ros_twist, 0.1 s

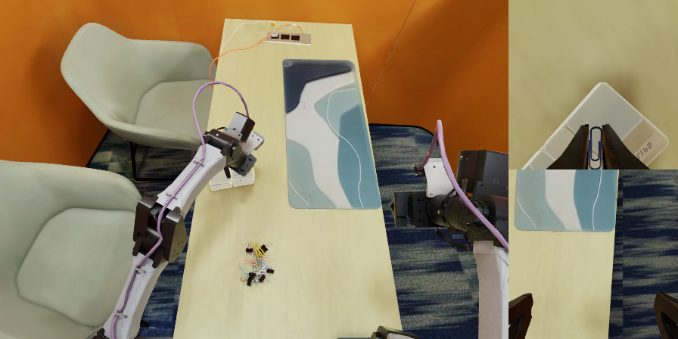R 278 -351 295, 46 0 -89, 2 -100 1, 90. L 520 30 72, 34 -18 -92, -61 -79 -7, 9. Camera 24 2 899, 50 -1 -87, -1 -100 1

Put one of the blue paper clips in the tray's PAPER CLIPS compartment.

right_twist: {linear: {x: 0.000, y: 0.000, z: 0.000}, angular: {x: 0.00, y: 0.00, z: 0.00}}
right_gripper: {position: 0.090}
left_twist: {linear: {x: -0.007, y: 0.004, z: -0.067}, angular: {x: 0.05, y: 0.09, z: 0.00}}
left_gripper: {position: 0.002}
